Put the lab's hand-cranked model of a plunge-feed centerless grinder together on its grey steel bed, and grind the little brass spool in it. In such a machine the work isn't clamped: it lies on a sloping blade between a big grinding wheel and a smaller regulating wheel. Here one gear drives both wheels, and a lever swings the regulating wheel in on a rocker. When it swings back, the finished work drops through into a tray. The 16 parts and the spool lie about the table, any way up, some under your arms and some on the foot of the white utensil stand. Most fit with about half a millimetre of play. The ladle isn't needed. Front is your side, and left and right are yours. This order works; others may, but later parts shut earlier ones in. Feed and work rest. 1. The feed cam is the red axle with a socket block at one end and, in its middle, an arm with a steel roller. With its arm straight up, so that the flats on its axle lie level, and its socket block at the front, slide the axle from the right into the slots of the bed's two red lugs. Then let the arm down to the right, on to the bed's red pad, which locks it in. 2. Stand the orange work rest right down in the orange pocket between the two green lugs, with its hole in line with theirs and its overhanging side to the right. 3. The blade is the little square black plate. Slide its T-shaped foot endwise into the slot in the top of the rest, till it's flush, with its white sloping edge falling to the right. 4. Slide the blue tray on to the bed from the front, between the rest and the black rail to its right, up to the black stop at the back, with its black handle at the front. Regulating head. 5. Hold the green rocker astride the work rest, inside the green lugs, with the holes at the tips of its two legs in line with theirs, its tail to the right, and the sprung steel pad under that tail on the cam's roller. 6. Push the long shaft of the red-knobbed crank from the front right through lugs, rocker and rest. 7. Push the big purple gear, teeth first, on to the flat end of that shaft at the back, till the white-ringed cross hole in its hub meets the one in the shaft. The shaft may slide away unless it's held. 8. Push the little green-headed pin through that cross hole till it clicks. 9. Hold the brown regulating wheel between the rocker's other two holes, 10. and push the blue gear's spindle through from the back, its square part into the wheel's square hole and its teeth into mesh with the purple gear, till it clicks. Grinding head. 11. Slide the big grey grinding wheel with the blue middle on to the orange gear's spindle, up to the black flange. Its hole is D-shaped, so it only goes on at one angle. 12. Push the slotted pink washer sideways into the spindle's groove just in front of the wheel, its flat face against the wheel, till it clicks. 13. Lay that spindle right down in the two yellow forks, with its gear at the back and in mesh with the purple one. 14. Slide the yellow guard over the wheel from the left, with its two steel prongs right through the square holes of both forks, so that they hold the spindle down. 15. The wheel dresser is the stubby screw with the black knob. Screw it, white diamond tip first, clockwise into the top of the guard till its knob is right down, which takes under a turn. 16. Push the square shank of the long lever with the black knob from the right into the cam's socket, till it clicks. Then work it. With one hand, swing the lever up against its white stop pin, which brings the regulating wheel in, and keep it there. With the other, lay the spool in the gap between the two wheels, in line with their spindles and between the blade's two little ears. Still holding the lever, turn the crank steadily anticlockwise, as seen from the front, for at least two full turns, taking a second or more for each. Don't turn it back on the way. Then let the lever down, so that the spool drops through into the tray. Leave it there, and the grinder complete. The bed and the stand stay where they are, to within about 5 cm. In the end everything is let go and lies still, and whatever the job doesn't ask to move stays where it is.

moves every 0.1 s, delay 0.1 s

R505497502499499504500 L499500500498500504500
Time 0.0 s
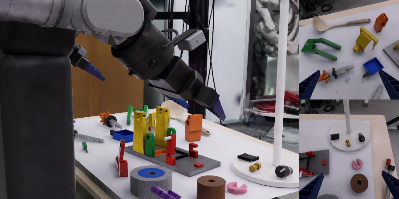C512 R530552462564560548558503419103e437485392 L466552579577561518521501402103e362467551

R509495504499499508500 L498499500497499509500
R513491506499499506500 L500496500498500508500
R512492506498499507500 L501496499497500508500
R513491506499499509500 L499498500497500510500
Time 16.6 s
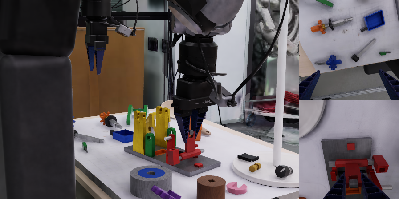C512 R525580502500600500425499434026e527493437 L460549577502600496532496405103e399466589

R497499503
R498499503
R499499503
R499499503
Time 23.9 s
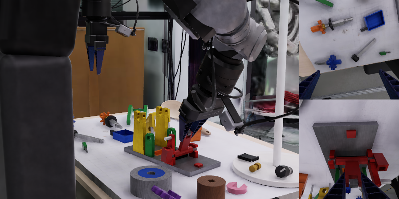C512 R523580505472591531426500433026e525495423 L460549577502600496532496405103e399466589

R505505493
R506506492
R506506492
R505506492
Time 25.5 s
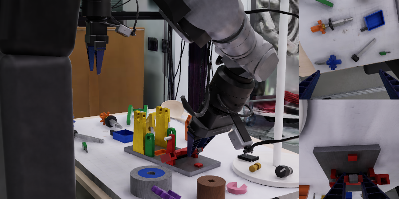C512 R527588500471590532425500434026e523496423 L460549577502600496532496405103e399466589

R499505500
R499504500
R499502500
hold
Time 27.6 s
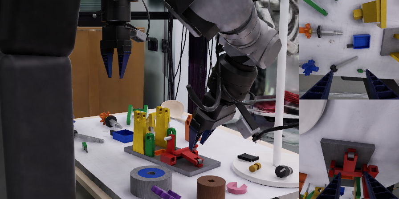C512 R529581497475591534436511424042e524493415 L476552572504600492565491424058e413478589

R503494493503494496500 L512504497499492501500e512501501
R503493492503493495500 L514503496499492500500e512500501
R502492492503494495500 L513503497499492500500
R502494494502495496500 L510503498499494500500
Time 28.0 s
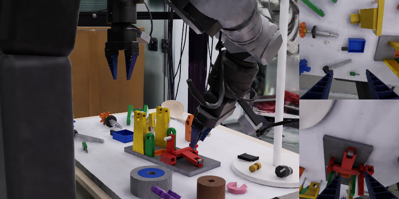C512 R529579495477590536443517420042e525492412 L481553571504599491572491431058e417479589

R502495493502495496500 L509503498499494501500
R502494493502494495500 L511503497499492501500
R502494491502493495500 L514503496499492501500
R502493493503493495500 L513503497499492501500e512501500
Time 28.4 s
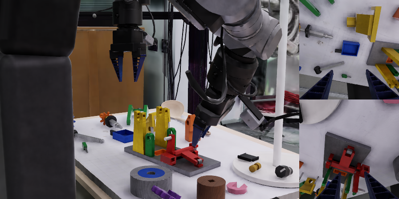C512 R529577492479590537451523416042e525490409 L486555570504599489579490440058e421481588

R502495494502496496500 L510502498499494500500e508498502
R502495494501495496500 L509503498499494500500
R502494492502493495500 L511503498499492501500
R502493491502493494500 L514504496499492501500
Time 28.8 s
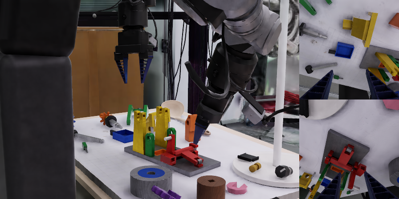C512 R530574490481590539462530413042e525488405 L491556568505599488586489450058e425482587

R502493491502494495500 L514503497499492501500
R502494495502495496500 L509503498499494500500
R502495494501495496500 L509503498499494500500
R502494493502494495500 L512503497498492501500
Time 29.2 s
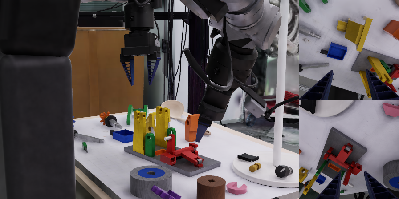C512 R530572488483590540470534411042e524486401 L495557567506599487590489458058e429484586

R502494491502493495500e496496489 L515503496498491501500e513500499
R502494491502493495500 L514503497499491501500e512499499
R502495494501496496500 L509502498499494500500
R502495493501496495500 L510503497499494500500
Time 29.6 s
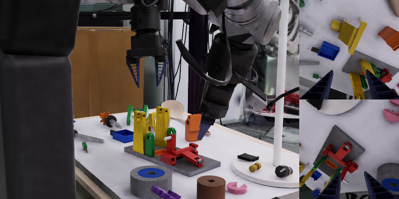C512 R530570485486590542481539410042e523484398 L501558566507599485595489470058e434485585

R501494493502494495500 L512504497499492501500
R502493491502493494500 L514503496498492501500
R502493492501493494500 L513503497498492501500
R501495494501495496500 L510502498499494501500
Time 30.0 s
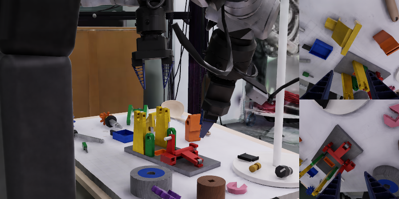C512 R530568483488590543491542410042e523481395 L505559565507598484597490480058e437486583

R501495494501495496500 L511502498499494501500
R502494492501494495500 L513503497499492501500
R502493492501493494500 L514504496499492501500
R502493492502493494500 L514504496498492501500
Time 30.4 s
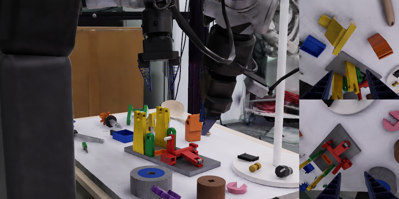C512 R531565481490589544502544410042e523479392 L510560563507598483599491490058e441487581

R501495494501495496500 L510503498499494500500
R501495493501495496500 L510502498499494500500
R502494492501494494500 L512503497499492501500
R502494491501494494500 L515503497498491501500
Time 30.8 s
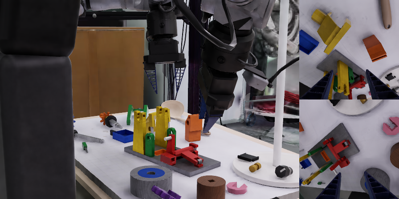C512 R531563479493589546513546412042e522476389 L514562562508598481600492500058e445488579

R501493492501493494500 L515503497498491501500
R501495494501495496500 L511502498499494501500
R501495494501495496500 L511502498499494501500
R502494492500494495500 L512503498499492501500
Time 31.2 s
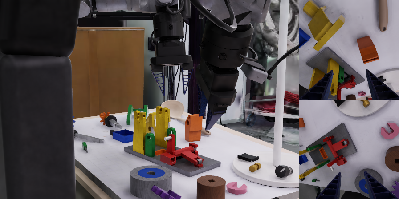C512 R531561476495588547523547415042e522472386 L519563561508598480599494511058e449489576

R502493492500493494500 L514503497498491501500
R502493492501493493500 L515503497498492501500
R501495494501495495500 L511502498499494500500
R500495493501495496500 L510503498499494501500
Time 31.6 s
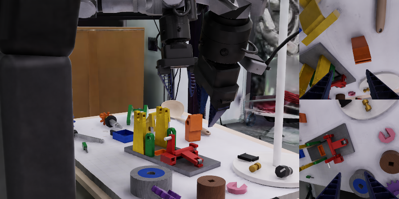C512 R531559474497588548535546418042e521468383 L524564559509597479597496522058e454489573

R501494493501494495500 L512504497498492501500
R502494491500494494500 L515504496498491501500
R502493492500494494500 L514504497498491501500
R501495494500495495500 L511502498499494501500
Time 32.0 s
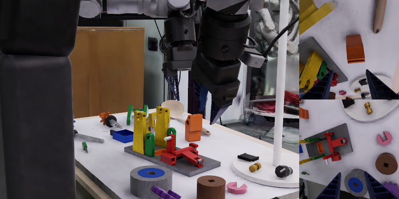C512 R532556471500587549546544423042e520464381 L530566557510597477594499535058e458489570

R501495494500495495500 L506505499500497501500
R501494493501494495500 L505508498500498500500
R501494493501494495500 L503510497499498500500
R501495493500495495500e495494495 L503510498500498500500
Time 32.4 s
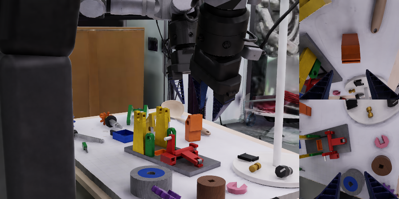C512 R532554469502586550554542427042e519460379 L532568557510597477592499538058e461489568

R501496494500496495500e496495495 L503508498
R501496495500497497500 L502507498500499501500
R500496495500496497500 L501504500
R501496494500495496500
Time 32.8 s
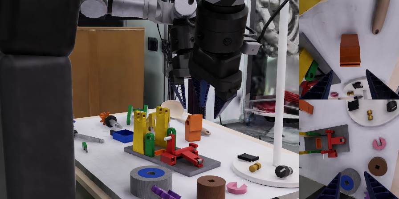C512 R532553467504586551560539430042e518458377 L533571556510597477592500540058e462489566

R500496494499496496500
R501496494499496496500
R500496495500496496500
R501497495500497496500
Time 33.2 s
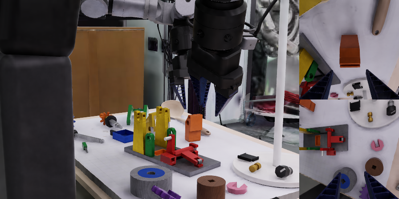C512 R532551465505585552567535435042e518454376 L533572556510597477592500540058e462489566

R500497496500497497500
R501496496500497497500
R501496495500497497500
R501497495499496497500
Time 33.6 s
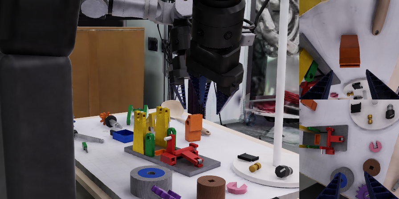C512 R532550464507585553570534437042e517451376 L533572556510597477592500540058e462489566

R501497496499496497500
R501496496500497496500
R501496495500497496500
R500497495500497497500
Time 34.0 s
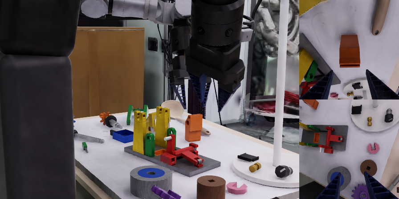C512 R532548463508584553575530441042e517448375 L533572556510597477592500540058e462489566

R501498498
hold
hold
hold
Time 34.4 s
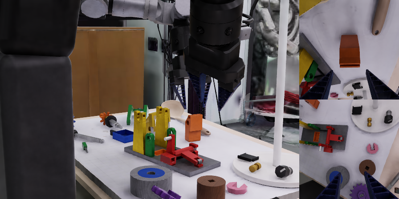C512 R532548462509584553576529442042e517447375 L533572556510597477592500540058e463489566

L501503499
L501507498499499500500
L500508498
L500508499
L501507499
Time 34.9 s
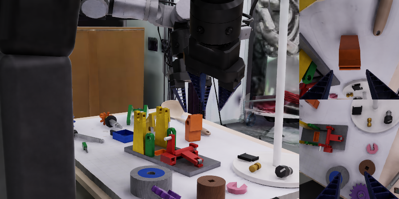C512 R532548462509584553577529442042e517447375 L533574555510597476591500540058e463489565

L500505499
L500505500
L500505500
L500505500
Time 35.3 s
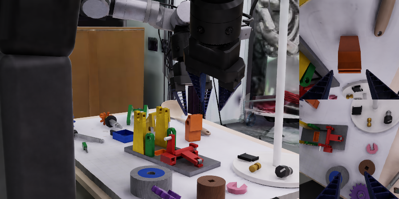C512 R532548462509584553577529442042e517447375 L534577555510596476591500541058e464490564

L500504500
L500505500
L500505499
L500505499
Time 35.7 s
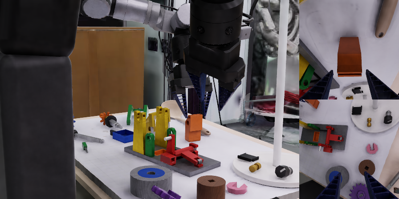C512 R532548462509584553577529442042e517447375 L534578554510596476591500541058e465490563

L500504500
L500503501
L500503500
L500504500
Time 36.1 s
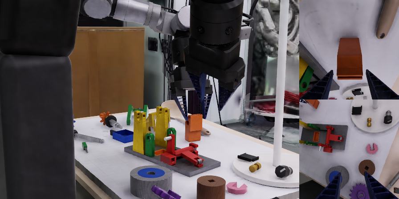C512 R532548462509584553577529442042e517447375 L534580554510596476591500541058e466490562

L500505500
L500503500
hold
hold
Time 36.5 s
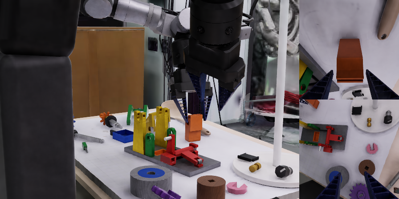C512 R532548462509584553577529442042e517447375 L534581554510596476591500541058e467490561

hold
hold
L500500500500500500460
L500500500500500500460
L500500500500500500460
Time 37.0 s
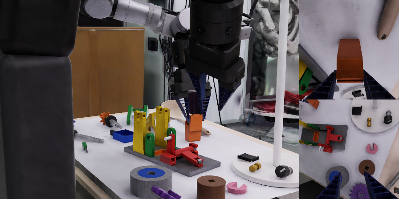C512 R532548462509584553577529442042e517447375 L534581554510596476591500541043e467490561

L500500500500500500460
L500500500500500500460
L500500500500500500460
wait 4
L500494500
L500488500
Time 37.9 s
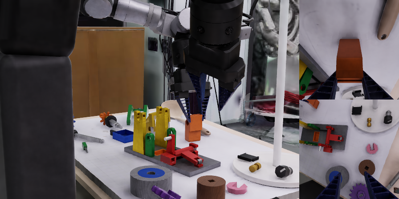C512 R532548462509584553577529442042e517447375 L534580553510596476591500541040e466490561

L500486501500499500490
L499486501
L499486501
L499486502
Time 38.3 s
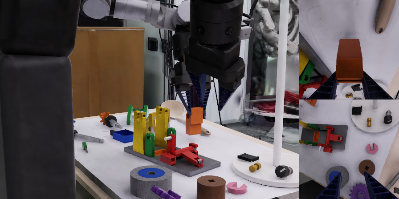C512 R532548462509584553577529442042e517447375 L535575553510596476591501541040e464490563

L500489496500498500490
L501491491
L501493488500499500490
L501494489500498500490
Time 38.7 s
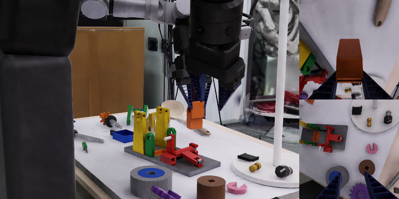C512 R532548462509584553577529442042e517447375 L535570551511596476590500543040e463490565

L501494488
L501494487500499500490
L501493486
L501494487500499500490
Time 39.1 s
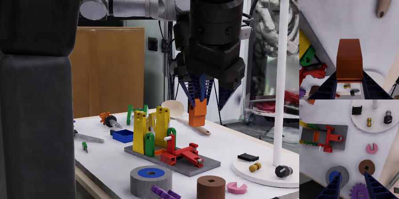C512 R532548462509584553577529442042e517447375 L536567546512596477589500546040e462491564

L501495487500498500490
L499496486
L499497485500499500490
L500497486
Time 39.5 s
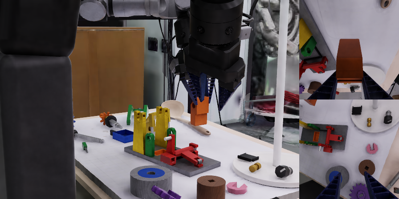C512 R532548462509584553577529442042e517447375 L537565541513597477588500548040e462492563

L500497485500499501490
L500496485500498501490
L501495485
L501495487500499500490
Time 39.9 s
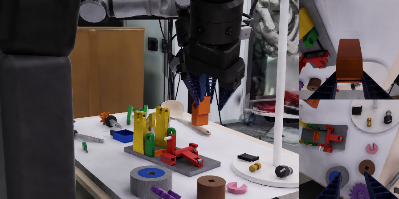C512 R532548462509584553577529442042e517447375 L538564535513597478586500550040e463493561

L498497487500498500490
L497497486
L494499485500499500490
L495499485
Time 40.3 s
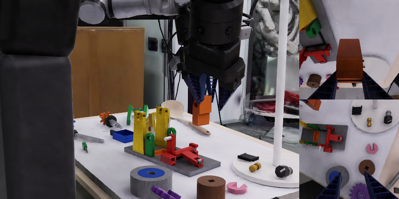C512 R532548462509584553577529442042e517447375 L537562530514597478585500553040e463494560

L494499485499499500490
L495498485499498500490
L494499486
L495499485500499501490e500500501
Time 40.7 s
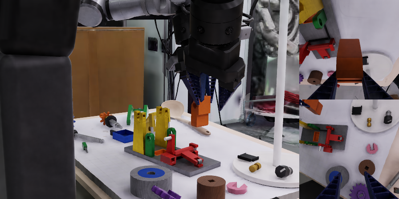C512 R532548462509584553577529442042e517447375 L536561524515596478584500555040e462496559

L493500487500498501490e499500502
L493499490
L491500490500499500490
L489501489500498500490
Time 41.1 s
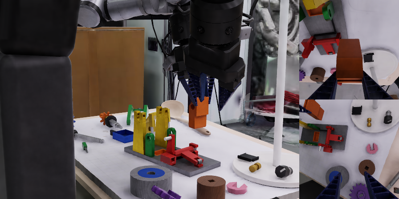C512 R532548462509584553577529442042e517447375 L534561518515596478582501557040e461496558

L489501488
L489500487500499500490
L490500488500498500490
L490500488e497501502
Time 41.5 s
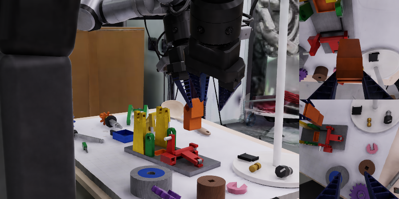C512 R532548462509584553577529442042e517447375 L530561514516596479581500559040e458498558

L488501494500499501490e495500506
L487500501500498500490
L484500503
L483501503500498501490
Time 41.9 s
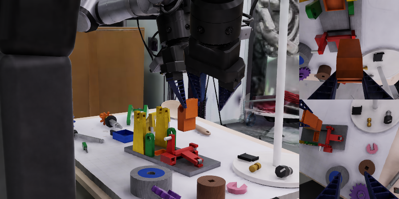C512 R532548462509584553577529442042e517447375 L525561511516596479579500561040e455500559

L484501503
L484501503500498500490
L483501504
L488501502
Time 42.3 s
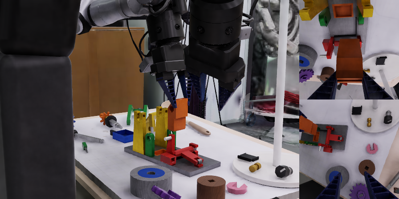C512 R532548462509584553577529442042e517447375 L520560512517596479577501563040e451501561

L492505504501499501490
L492509506500498501490
L490512508
L491512508500498500490
